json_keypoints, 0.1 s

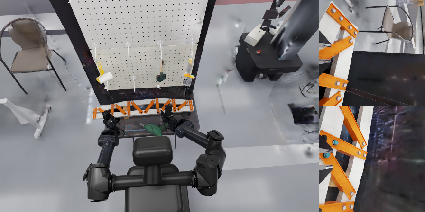R 582 -89 95, 82 26 -51, 30 -95 -1, 19. L 568 354 99, 80 42 -42, 47 -88 0, 19. Camera -129 -26 1452, 49 -2 -87, -5 -100 -1
{"right": {"points": [483.8, -120.4, 156.9, 576.0, -70.2, 95.5, 587.8, -107.7, 95.1]}, "left": {"points": [472.1, 303.5, 150.0, 577.3, 337.0, 99.0, 558.8, 371.9, 99.2]}}

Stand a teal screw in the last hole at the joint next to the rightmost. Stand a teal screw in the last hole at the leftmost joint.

{"right": {"points": [483.0, -138.3, 181.7, 563.1, -85.4, 106.8, 577.5, -123.2, 106.4]}, "left": {"points": [482.8, 286.1, 172.8, 572.8, 332.4, 105.3, 547.6, 363.6, 105.1]}}
